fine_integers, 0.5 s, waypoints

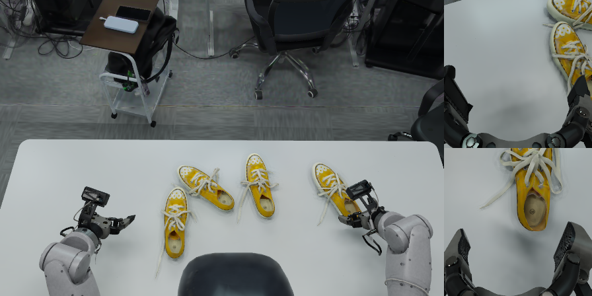R 492 -419 128, 54 26 -80, 44 -90 1, 108. L 457 334 198, 78 -23 -58, -29 -96 -1, 121. Camera 61 14 1313, 48 0 -88, 2 -100 1
49191,-41896,12784,-27822,-6536,-9246,10793,45707,33371,19762,26575,-4011,13618,12060

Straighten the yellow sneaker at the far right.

51819,-43292,11856,-27965,-7041,-8418,10744,45707,33371,19762,26575,-4011,13618,12060
